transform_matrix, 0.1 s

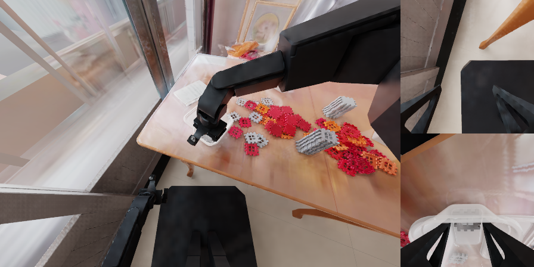R 447 -10 19, -1 -1 -100, 63 78 -1, 62. L 251 266 -295, 30 0 -95, -1 -100 0, 99. Base. Camera 219 24 422, 50 0 -86, 0 -100 0
right matrix: -0.776 0.631 -0.006 0.447 0.631 0.776 -0.009 -0.010 -0.001 -0.010 -1.000 0.019; gripper: 0.062
left matrix: 0.954 -0.008 0.298 0.251 -0.008 -1.000 0.000 0.266 0.298 -0.002 -0.954 -0.295; gripper: 0.099
base: 0.000 0.000 0.000

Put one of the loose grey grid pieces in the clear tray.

right matrix: -0.766 0.642 -0.024 0.447 0.642 0.766 -0.015 -0.010 0.009 -0.027 -1.000 0.038
base: 0.000 0.000 -0.001
